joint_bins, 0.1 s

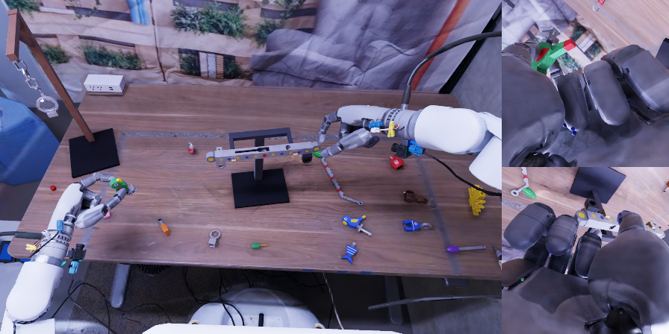R joints 27 -88 -86 -132 26 -16 24, 504 -129 308, -15 46 -88, -99 -3 15, 34, tips -51 -142 240, -47 -183 239, -19 -135 143, 4 -133 146, 21 -137 140. L joints 91 8 -29 -116 -1 -18 -21, 412 335 238, 51 -77 -38, 82 57 -7, 11, tips -75 156 213, -77 177 215, -35 141 113, -14 141 109, 7 145 107. Camera 30 10 881, 58 4 -81, 6 -100 0

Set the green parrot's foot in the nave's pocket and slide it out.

128 128 128 128 128 128 128 98 128 128 128 128 128 128 128 128 128 128 128 128 128 128 128 128 128 128 129 128 127 128 0 128 128 128 128 128 128 128 128 128 128 128 128 128 128 128
